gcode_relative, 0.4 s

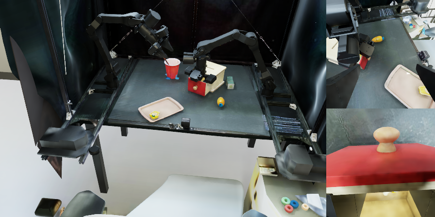R 25 -66 44, 10 -2 -100, 53 85 3, 55. L -76 115 287, -16 -75 -64, -97 23 -2, 86. Camera -1344 37 872, 80 7 -60, 9 -100 0

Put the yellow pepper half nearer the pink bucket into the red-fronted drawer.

T1 G91 G1 X0.0 Y1.5 Z19.5 A0.0 B0.3 C-0.1 S54.5
